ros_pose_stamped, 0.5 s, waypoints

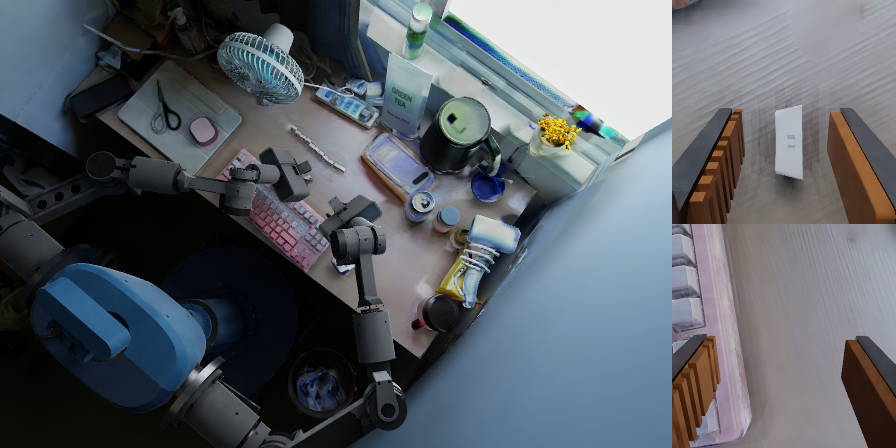R 495 -139 105, 11 46 -88, 97 -23 0, 39. L 527 -3 38, 43 -20 -88, -42 -91 0, 27. Camera 304 -301 1421, 12 11 -99, 63 -78 -1
right_pose: {position: {x: 0.4946, y: -0.1389, z: 0.1045}, orientation: {x: -0.760, y: -0.601, z: -0.193, w: 0.151}}
right_gripper: {position: 0.0391}
left_pose: {position: {x: 0.5268, y: -0.0033, z: 0.0383}, orientation: {x: 0.947, y: -0.209, z: 0.237, w: 0.051}}
left_gripper: {position: 0.0266}

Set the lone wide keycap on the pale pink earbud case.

right_pose: {position: {x: 0.4948, y: -0.1391, z: 0.1045}, orientation: {x: -0.761, y: -0.601, z: -0.193, w: 0.151}}
right_gripper: {position: 0.0395}
left_pose: {position: {x: 0.5255, y: -0.0037, z: 0.0183}, orientation: {x: 0.948, y: -0.207, z: 0.235, w: 0.051}}
left_gripper: {position: 0.0260}
